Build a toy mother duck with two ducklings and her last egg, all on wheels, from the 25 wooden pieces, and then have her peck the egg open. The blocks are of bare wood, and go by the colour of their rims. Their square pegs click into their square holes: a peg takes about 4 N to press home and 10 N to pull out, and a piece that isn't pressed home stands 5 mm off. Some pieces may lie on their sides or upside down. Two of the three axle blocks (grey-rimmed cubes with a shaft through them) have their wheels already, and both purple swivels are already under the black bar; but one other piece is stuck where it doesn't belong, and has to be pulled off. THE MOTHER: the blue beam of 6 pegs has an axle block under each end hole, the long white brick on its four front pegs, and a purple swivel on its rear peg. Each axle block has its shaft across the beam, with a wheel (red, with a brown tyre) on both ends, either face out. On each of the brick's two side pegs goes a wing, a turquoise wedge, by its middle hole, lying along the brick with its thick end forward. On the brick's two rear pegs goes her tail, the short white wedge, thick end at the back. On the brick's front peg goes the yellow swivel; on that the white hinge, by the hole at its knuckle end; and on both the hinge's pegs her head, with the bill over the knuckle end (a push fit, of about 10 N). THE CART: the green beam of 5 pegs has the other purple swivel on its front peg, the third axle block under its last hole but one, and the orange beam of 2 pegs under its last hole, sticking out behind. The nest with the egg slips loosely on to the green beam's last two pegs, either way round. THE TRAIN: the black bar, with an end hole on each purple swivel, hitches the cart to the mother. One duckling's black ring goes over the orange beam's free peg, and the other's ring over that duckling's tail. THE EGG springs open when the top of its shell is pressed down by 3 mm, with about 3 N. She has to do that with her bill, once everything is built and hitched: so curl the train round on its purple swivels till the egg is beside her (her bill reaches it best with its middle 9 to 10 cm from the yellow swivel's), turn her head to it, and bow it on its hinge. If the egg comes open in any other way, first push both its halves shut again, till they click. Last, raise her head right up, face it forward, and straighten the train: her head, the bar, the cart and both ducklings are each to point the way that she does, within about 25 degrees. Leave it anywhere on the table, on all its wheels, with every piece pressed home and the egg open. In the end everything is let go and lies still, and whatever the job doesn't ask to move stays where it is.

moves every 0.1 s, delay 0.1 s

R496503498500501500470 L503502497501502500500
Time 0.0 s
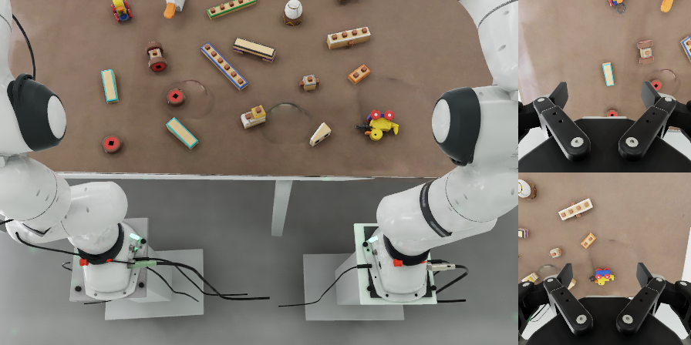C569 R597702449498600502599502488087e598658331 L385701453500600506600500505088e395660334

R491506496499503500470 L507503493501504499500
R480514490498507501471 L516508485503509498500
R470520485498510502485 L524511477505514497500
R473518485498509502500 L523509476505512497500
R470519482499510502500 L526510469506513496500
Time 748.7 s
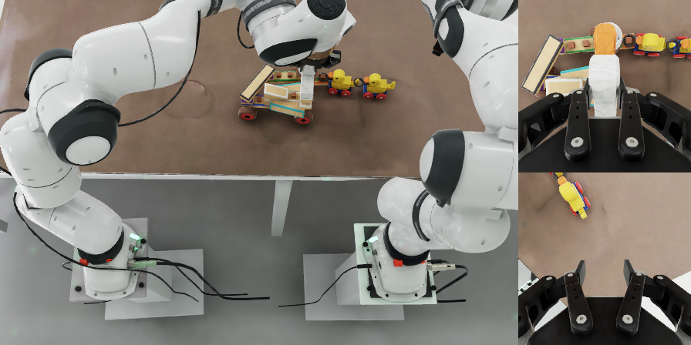C569 R617738427499600501555500583056e591657310 L532741414502597525600500493032e423668346

L514513507478503500490
L514512505480504500490
L513512503482504500490
L512511502482504499490
L512511501483504499490
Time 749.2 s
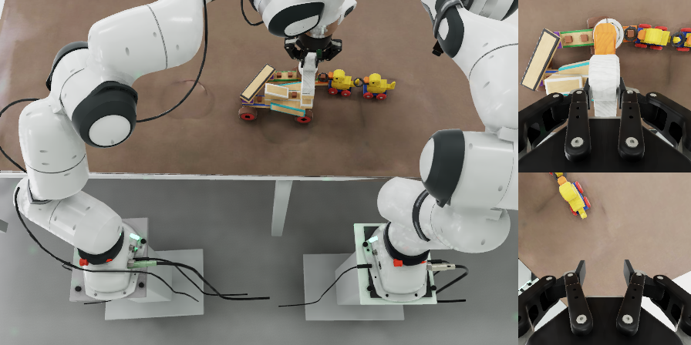C569 R617738427499600501555500583056e591657310 L533743417500600507600501494032e428675356

L512511500483504499490
L512511500483504499490
L512512499484504499490
L512512498485504499490
L512512497487503499490
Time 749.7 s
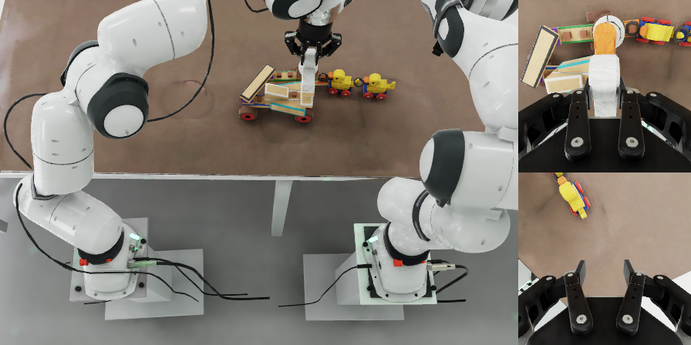C569 R617738427499600501555500583056e591657310 L533743419499600495600501494032e431680362

L512511496489503498490
L511510495490504498490
L510509494491504498490
L509508493492504498490
L509508493493504498490
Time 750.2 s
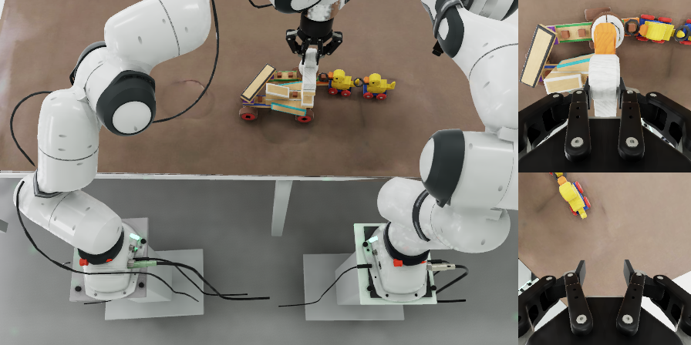C569 R617738427499600501555500583056e591657310 L534744420499599490600501493032e434684364

L508507495494503498490
L506506498496502499490
L504506498497501500490
L502506498
L501505498
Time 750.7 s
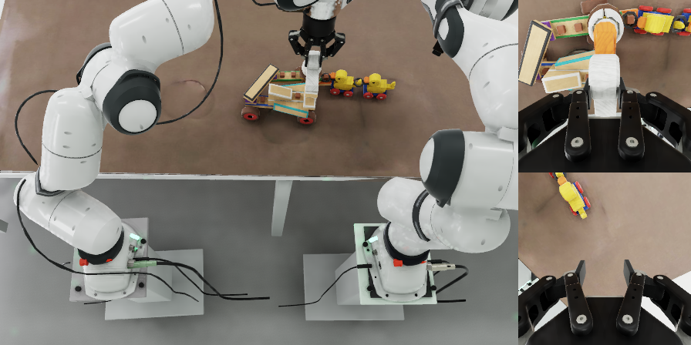C569 R617738427499600501555500583056e591657310 L536745419500599485600498491032e435687366

L500505498
L499505499
L498505499
L497504499
L497504499
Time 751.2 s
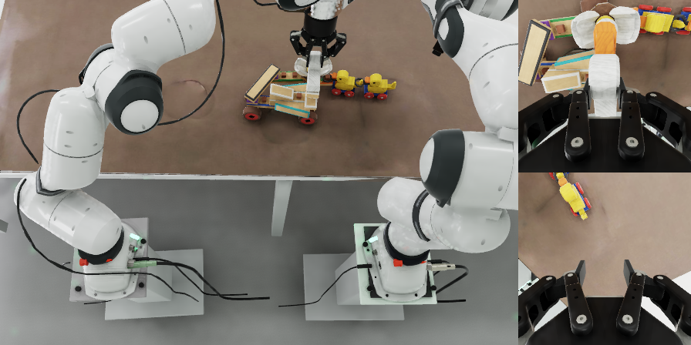C569 R617738427499600501555500583056e591657310 L537745419501599484600498490032e436687366

L497504499
L497504498502500501490
L497503497505500501490
L497501495511500500490
L496500492517499500490
L493498489523499500490
L486497488528498502490
L480498487531497503490
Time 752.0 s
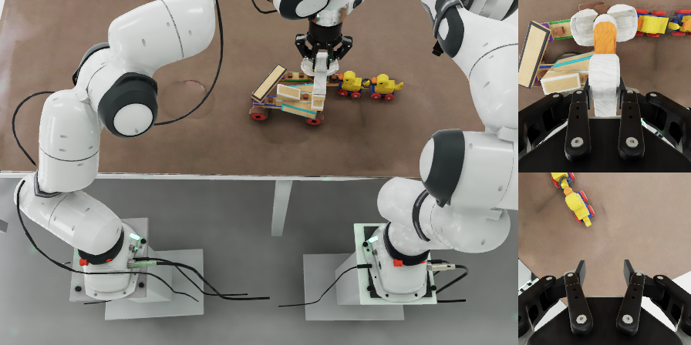C569 R617738427499600501555500583056e591657310 L541744417505600493599494489032e434683362

L477498487532497503490
L476498487532498502490
L476499487531499501490
L476500489528503501490
L477500491524507500490
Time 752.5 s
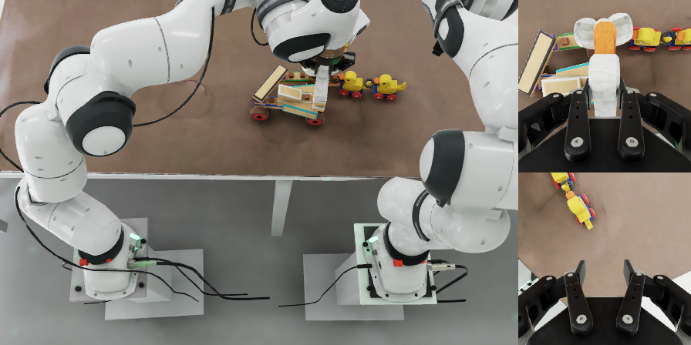C569 R617738427499600501555500583056e591657310 L542743412506597524599497487032e427672350

L478501495519514500490
L479500498515519500490
L479500500512523500490
L480500501511526500490
L479500501509526500490
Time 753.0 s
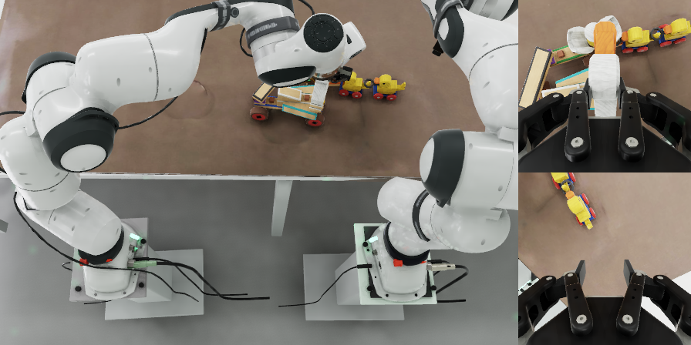C569 R617738427499600501555500583056e591657310 L542743409515592536594497467032e421666341

L479500501508527499490
L479500501508526499490
L479500501508526499490
L479500500508526499490
L480500500507526498490
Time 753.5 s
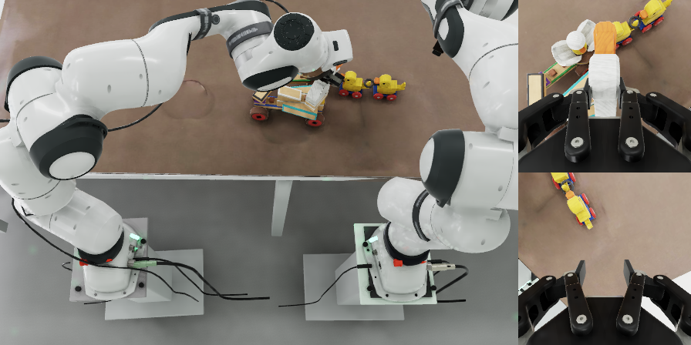C569 R617738427499600501555500583056e591657310 L542743408530590532577497436032e417664337

L479500500507526498490
L480500499508526498490
L480500499508525498490
L480500499508525498490
L479501499508524497490
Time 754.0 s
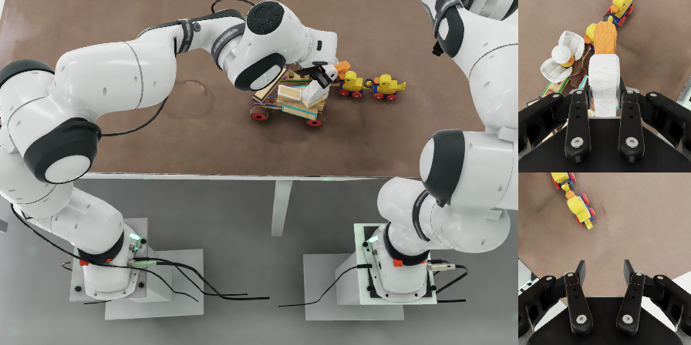C569 R617738427499600501555500583056e591657310 L542743408544587520550495413032e414663335

L479501498508523497490
L479501498508521496490
L478501498507520496490
L477502498507520495490
L476502499506519496490
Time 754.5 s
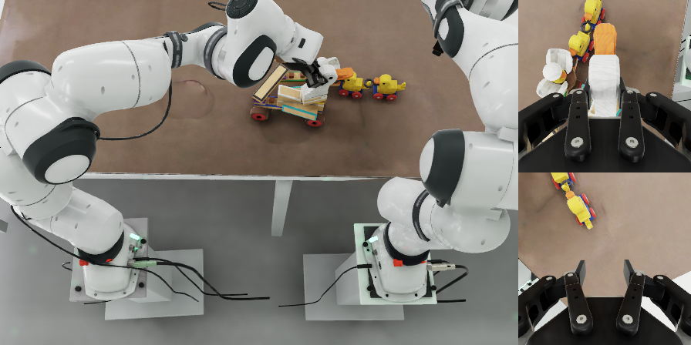C569 R617738427499600501555500583056e591657310 L541742408556583507520495402032e413662335

L475503499506519496490
L475503499505519497490
L475504499504517498490
L476505500503514499490
L479505500502509500490
